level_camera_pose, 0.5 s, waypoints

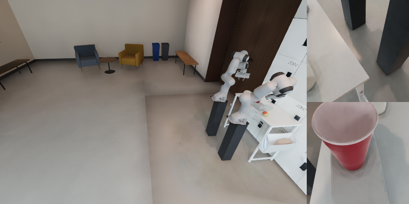R 1529 1005 1572, -10 86 50, 99 5 11, 53. L 1436 992 2135, -16 90 -40, -89 4 46, 40. Camera 1206, 0 56 83, 100 0 0
R882751643490586550599505511053 L859748784484590460411504546040

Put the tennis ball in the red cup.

R873770610489594533599509509078
